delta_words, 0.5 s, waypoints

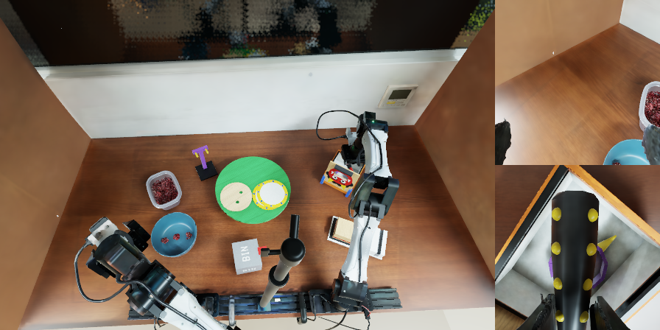R 396 902 611, -1 99 13, 100 0 5, 21. L -363 673 222, -70 45 55, 62 -1 79, 90. Camera 1012, -1 83 55, 100 2 0

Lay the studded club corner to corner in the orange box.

R left 1 down 20 near 4 tipnear 1 tipleft 1 close 21 L right 0 tipaway 0 open 1
